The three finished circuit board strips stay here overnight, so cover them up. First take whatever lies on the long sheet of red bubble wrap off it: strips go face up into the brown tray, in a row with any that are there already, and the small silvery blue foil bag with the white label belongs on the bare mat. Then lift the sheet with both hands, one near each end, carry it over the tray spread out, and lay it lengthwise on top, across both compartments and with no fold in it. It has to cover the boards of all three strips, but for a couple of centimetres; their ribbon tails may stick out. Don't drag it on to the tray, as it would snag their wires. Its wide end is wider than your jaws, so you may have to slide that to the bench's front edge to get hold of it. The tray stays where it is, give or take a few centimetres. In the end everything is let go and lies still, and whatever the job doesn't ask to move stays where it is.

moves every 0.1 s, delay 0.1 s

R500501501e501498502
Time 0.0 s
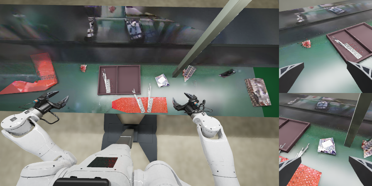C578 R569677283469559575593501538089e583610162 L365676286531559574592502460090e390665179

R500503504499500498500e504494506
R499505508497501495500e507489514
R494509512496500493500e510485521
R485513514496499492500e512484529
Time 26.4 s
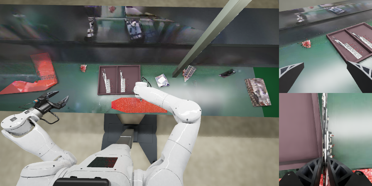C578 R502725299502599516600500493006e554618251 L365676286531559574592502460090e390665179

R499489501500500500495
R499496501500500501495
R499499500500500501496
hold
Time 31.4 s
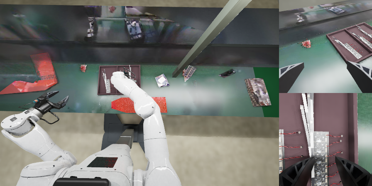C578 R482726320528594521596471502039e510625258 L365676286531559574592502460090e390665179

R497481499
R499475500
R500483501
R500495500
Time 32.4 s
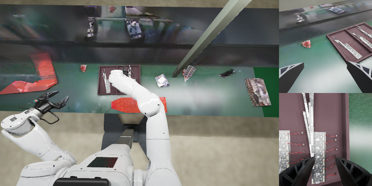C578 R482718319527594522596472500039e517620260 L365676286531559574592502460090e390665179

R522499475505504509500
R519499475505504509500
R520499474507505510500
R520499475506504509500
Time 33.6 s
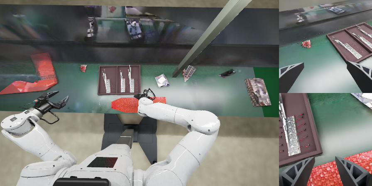C578 R506717290495588548596518477039e571615237 L365676286531559574592502460090e390665179

R522501473506505508500
R521501472505505509500
R522501471506506510500
R522502473505506508500
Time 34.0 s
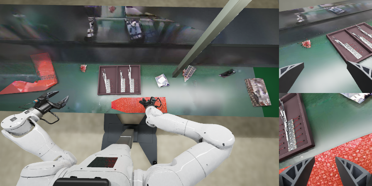C578 R514716280486581557590534473039e581614222 L365676286531559574592502460090e390665179

R521501473505505509500
R522500473507505510500
R523503473505506508500
R522502473505506509500
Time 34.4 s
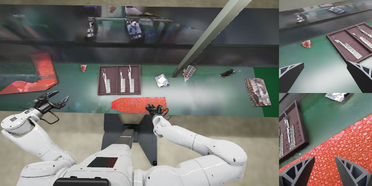C578 R523716270480573566582549470039e587612207 L365676286531559574592502460090e390665179

R523500472507506510500
R525503473505505507500
R523503473505505508500
R524501473507506510500
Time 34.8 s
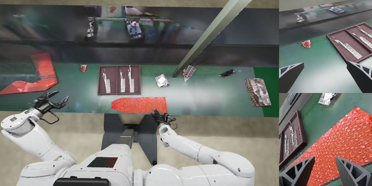C578 R530715261475562574571564471039e589609198 L365676286531559574592502460090e390665179

R524505473505505507500
R522506474506505508500
R522505473508506512500
R515507479504504507500
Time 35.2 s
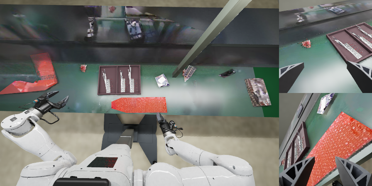C578 R539715251474549583557577473039e589610196 L365676286531559574592502460090e390665179

R513510483505504507500
R514508483509506513500
R514516480509506513500
R511517484509506513500
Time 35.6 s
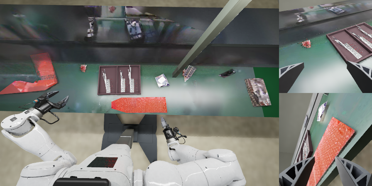C578 R547718243475536590542588477039e587620199 L365676286531559574592502460090e390665179

R507519489510506513500e483544485
R506521491510507513500e481543471
R507519494509507512500
R505516495508506510500
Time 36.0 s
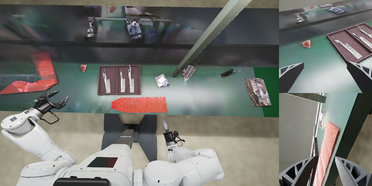C578 R550725239478518596521597486039e580637194 L365676286531559574592502460090e390665179

R506512497507506508500
R505506499504504504500
R504505499503503503500
R503506499504502504500
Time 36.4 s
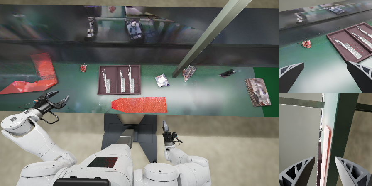C578 R551729238483509598510599493039e573646182 L365676286531559574592502460090e390665179

R502507498503503504500
R503505498503503504500
R502505498503503504500
R504506498503503503500
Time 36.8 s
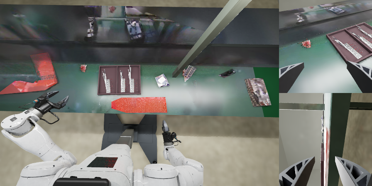C578 R552731237485503599503600497039e567651177 L365676286531559574592502460090e390665179

R503505499503502503500
R503503499502502501500
hold
hold
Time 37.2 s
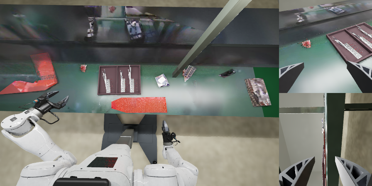C578 R553733237488500599500600500039e562655173 L365676286531559574592502460090e390665179

hold
hold
L503500502e500500501
L510501506500503500500e499500503
L520503511499506500500e497500507
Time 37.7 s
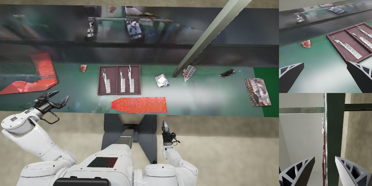C578 R553733237488500599500600500039e562655173 L366676287532559574592502460090e390665180

L530504517498509501500e495500511
L540505520498511501500e494500515
L548505522498514501500e493499517
L554507521497515503500e492498519
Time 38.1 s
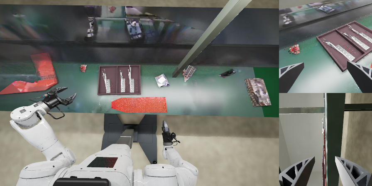C578 R553733237488500599500600500039e562655173 L380678293541562567585501447090e388665184

L559509519497517504500e491498521
L563511514497518505500e491497522
L563514509496518507500e491496523
L563517503496519508500e490494524
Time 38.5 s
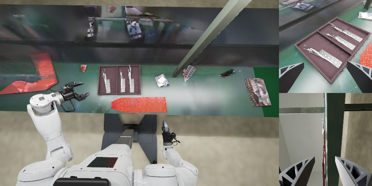C578 R553733237488500599500600500039e562655173 L405683300552568552570502428090e384664192

L560520497496520510500e490493524
L555524490495520511500e490492524
L548527485495519512500e490491523
L540530481495517513500e490490522
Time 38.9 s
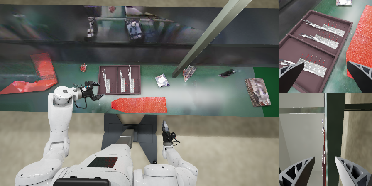C578 R553733237488500599500600500039e562655173 L430693297554578532546504411090e381662201

L532532477495517514500e490490520
L522533474496516514500e491490518
L514532473496515514500e491489516
L507532474496513514500e491489515
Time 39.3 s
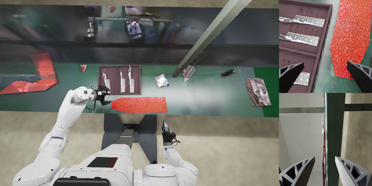C578 R553733237488500599500600500039e562655173 L442706287543589514523504403090e377658209

L501529476497511513500e492490513
L496526478497510511500e493491510
L493523481497508510500e494492509
L492518485498506509500e495493507
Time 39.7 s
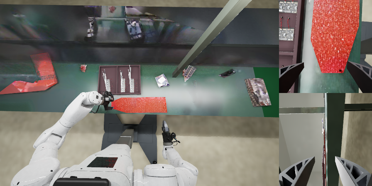C578 R553733237488500599500600500039e562655173 L443718276528596503507501400090e374654214

L493513489499505506500e496495505
L495507495500503503500e497497502
L496503499e499499501
hold
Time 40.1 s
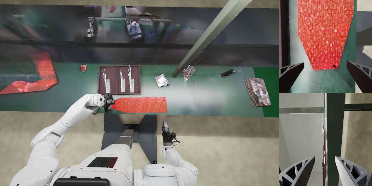C578 R553733237488500599500600500039e562655173 L441723272521598500501500400090e373652215

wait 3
L500502500
L500504500
L500505500
L501504500
